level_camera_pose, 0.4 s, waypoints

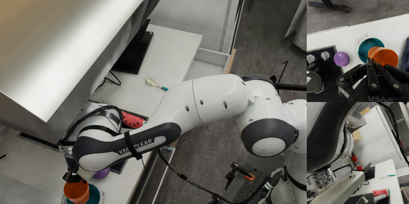R -224 882 431, -1 99 -11, -55 -10 -83, 4. Camera 1243, 0 76 65, 100 0 0
R444720358499599489445490417004

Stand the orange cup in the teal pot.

R445730357496600492445492417000
